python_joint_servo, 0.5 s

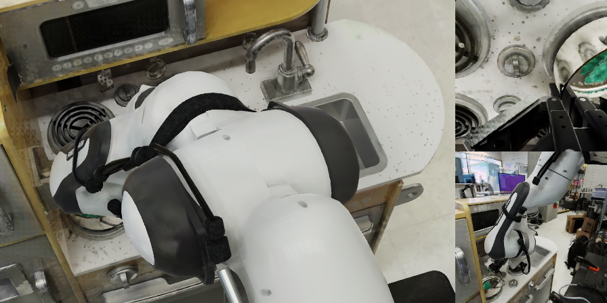R joints 8 59 6 -99 27 179 -31, 681 149 139, 31 17 -94, -27 96 9, 7. Camera 1 151 1290, 50 -13 -86, -26 -97 0
arm.servo_j([0.147, 1.031, 0.111, -1.736, 0.476, 3.125, -0.546])
arm.gripper.move(0.007)

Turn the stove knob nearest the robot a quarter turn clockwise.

arm.servo_j([0.130, 1.067, 0.128, -1.707, 0.472, 3.142, -0.559])
arm.gripper.move(0.025)
